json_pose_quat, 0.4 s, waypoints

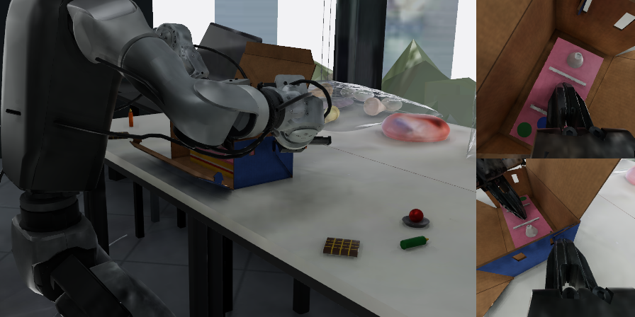R 306 -123 71, 41 79 -46, 88 -47 -1, 0. L 276 -11 45, 26 -50 -83, -89 -46 0, 0. Camera -313 -909 326, 54 80 -27, 83 -56 0
{"right": {"position": [0.306, -0.123, 0.071], "rotation": [0.274, -0.733, -0.437, -0.443], "gripper": 0.000}, "left": {"position": [0.276, -0.011, 0.045], "rotation": [0.152, 0.816, -0.498, 0.250], "gripper": 0.000}}

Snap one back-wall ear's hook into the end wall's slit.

{"right": {"position": [0.305, -0.131, 0.070], "rotation": [0.279, -0.727, -0.442, -0.445]}, "left": {"position": [0.267, -0.005, 0.031], "rotation": [0.146, 0.821, -0.504, 0.225]}}
